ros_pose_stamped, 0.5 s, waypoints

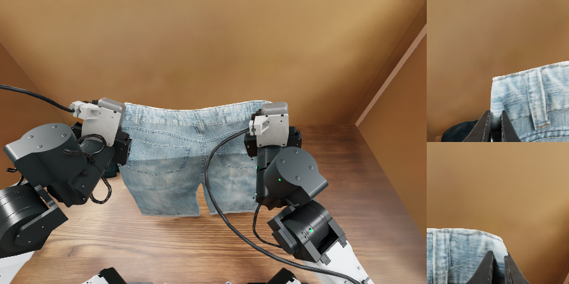R 291 -183 531, 98 -14 14, -17 -95 25, 9. L 284 151 525, 99 -6 -14, -11 -92 -37, 9. Camera -41 -67 838, 64 2 -77, 1 -100 -3
right_pose: {position: {x: 0.2905, y: -0.1834, z: 0.5313}, orientation: {x: 0.655, y: 0.036, z: 0.740, w: 0.146}}
right_gripper: {position: 0.0089}
left_pose: {position: {x: 0.2844, y: 0.1510, z: 0.5245}, orientation: {x: -0.736, y: 0.167, z: -0.647, w: 0.107}}
left_gripper: {position: 0.0086}

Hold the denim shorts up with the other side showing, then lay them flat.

right_pose: {position: {x: 0.2436, y: -0.1884, z: 0.5587}, orientation: {x: 0.628, y: 0.031, z: 0.769, w: 0.114}}
right_gripper: {position: 0.0000}
left_pose: {position: {x: 0.2386, y: 0.1580, z: 0.5552}, orientation: {x: -0.709, y: 0.163, z: -0.682, w: 0.076}}
left_gripper: {position: 0.0000}
